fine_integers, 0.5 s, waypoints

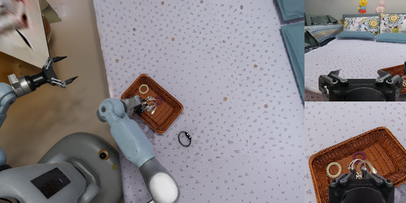R 537 -8 74, 45 -18 -87, -40 -92 -2, 15. L 419 325 248, 92 -27 -29, -29 -96 0, 104. Camera 453 -126 1166, 10 9 -99, 68 -73 0
53726,-842,7408,29013,-6090,7555,1483,41888,32472,24792,23696,-3526,17588,10360

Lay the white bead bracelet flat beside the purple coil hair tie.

52635,-2682,7636,27734,-6635,7344,1556,41888,32472,24792,23696,-3526,17588,10360
